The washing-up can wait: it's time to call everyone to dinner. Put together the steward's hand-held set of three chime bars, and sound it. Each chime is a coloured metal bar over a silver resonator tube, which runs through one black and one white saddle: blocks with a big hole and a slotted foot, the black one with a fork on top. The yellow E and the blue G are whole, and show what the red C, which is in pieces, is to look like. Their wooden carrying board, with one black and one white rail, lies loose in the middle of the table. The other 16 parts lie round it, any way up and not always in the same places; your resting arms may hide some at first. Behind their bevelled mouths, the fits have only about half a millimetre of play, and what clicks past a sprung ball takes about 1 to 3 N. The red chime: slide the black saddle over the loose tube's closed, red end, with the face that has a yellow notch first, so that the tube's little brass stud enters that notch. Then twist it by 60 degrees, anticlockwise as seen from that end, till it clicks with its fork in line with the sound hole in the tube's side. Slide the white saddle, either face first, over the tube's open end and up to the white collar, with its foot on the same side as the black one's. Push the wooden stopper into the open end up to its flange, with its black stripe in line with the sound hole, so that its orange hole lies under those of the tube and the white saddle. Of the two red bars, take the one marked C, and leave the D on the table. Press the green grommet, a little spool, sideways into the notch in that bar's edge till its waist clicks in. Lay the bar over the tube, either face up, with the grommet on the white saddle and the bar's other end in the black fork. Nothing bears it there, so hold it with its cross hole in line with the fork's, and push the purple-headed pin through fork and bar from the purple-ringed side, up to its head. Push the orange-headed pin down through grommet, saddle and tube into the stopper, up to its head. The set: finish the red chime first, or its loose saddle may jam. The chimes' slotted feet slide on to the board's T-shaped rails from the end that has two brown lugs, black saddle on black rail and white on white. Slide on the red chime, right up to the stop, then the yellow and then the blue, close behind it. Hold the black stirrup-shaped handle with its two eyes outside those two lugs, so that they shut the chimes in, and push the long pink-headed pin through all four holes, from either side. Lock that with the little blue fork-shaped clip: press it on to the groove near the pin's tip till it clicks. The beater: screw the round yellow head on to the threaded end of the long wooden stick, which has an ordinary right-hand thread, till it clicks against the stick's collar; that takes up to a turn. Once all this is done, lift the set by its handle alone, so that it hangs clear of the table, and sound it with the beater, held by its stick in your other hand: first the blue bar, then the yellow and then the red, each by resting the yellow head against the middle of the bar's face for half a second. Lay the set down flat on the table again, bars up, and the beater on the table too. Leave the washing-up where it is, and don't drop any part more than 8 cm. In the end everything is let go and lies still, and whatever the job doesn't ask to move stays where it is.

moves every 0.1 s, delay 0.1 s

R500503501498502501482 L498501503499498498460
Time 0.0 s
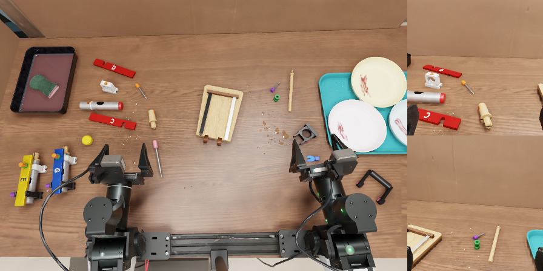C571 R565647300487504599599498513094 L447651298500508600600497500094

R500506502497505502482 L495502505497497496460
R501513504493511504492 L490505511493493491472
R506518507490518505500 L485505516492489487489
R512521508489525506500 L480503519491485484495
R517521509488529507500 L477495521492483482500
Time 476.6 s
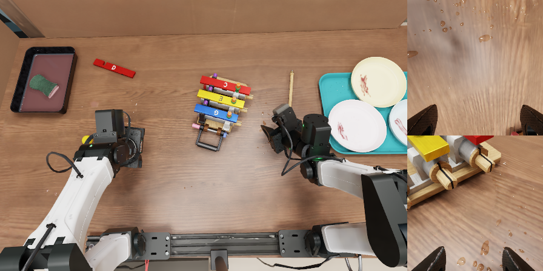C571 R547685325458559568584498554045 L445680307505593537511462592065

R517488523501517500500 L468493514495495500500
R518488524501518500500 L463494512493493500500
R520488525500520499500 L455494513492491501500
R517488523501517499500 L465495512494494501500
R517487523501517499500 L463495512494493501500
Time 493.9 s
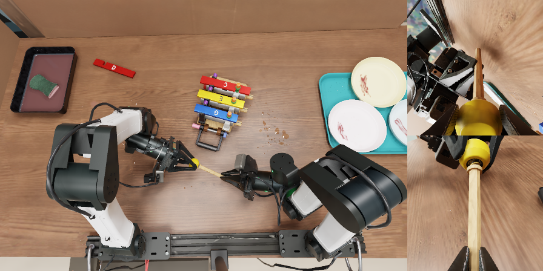C571 R508685282408535517526522594009 L491677289586539468494570572031

L500500500558525480500
L500500500560526479500
L500499500560527478500
L500499501561527478500
L500499501561527478500
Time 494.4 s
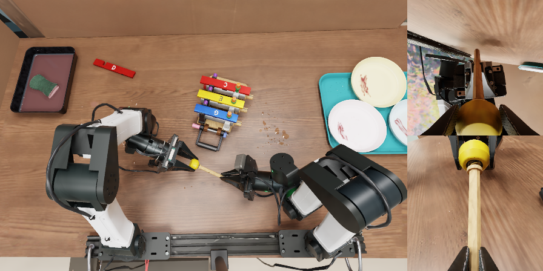C571 R508685282408535516525522594009 L491677289586540469531507595031

L499500501560527478500
L499500501561527478500
L499500501561527478500
L499500501560527479500
L499500501560527479500
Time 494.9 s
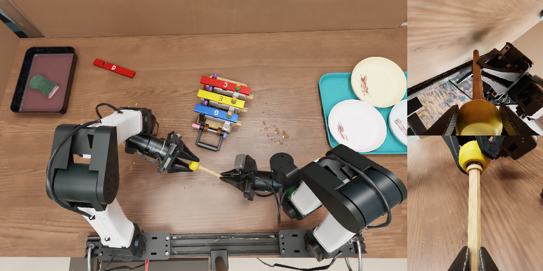C571 R508685282407534516524522594009 L492677289587539470550437559031

L499501501561527479500
R501501502 L499501501562527479500
R501501502 L498501501562527479500
R501501502 L498501500562528479500
L498501500562528479500
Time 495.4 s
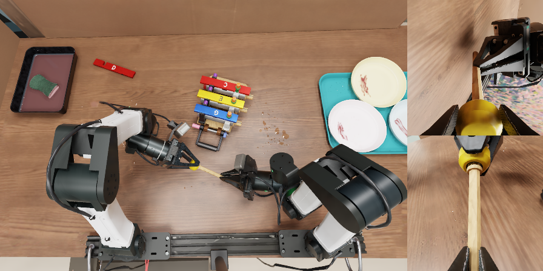C571 R508685282407534516524522595009 L492676289587538470536408487031

L498502501562528479500
L497502501562528479500
L497502501562527479500
L497502501562527479500
L497502501561527480500
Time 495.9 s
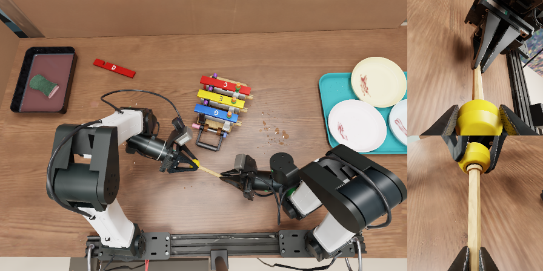C571 R508684282407534516524522595009 L492676289588537469499439421031

L497502501545520485500
L496503502528513491500
L496503502516507496500
L496502502509504498500
L496502502505503499500
